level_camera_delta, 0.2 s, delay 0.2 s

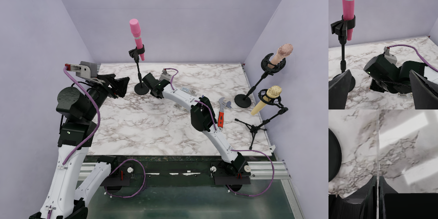R -41 786 586, 7 72 70, 89 27 -36, 2. L -169 424 391, 39 -12 91, 89 -20 -40, 67. Camera 840, 1 86 50, 100 -1 0

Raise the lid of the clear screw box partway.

R501461509510502511498 L507536550497507515486
